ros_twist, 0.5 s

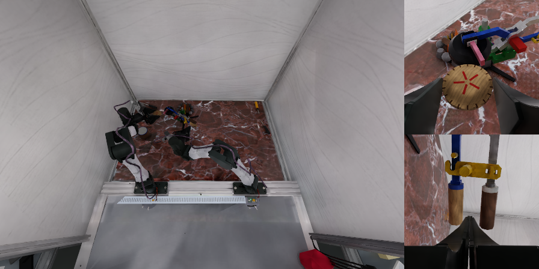R 357 84 152, 99 -7 -9, 9 2 100, 0. L 451 306 184, 60 -80 -2, -80 -60 -1, 56. Camera -178 4 964, 51 -1 -86, 0 -100 1

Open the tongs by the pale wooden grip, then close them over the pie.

right_twist: {linear: {x: 0.033, y: -0.054, z: -0.007}, angular: {x: -0.04, y: -0.05, z: 0.02}}
right_gripper: {position: 0.000}
left_twist: {linear: {x: 0.000, y: 0.000, z: 0.000}, angular: {x: 0.00, y: 0.00, z: 0.00}}
left_gripper: {position: 0.015}
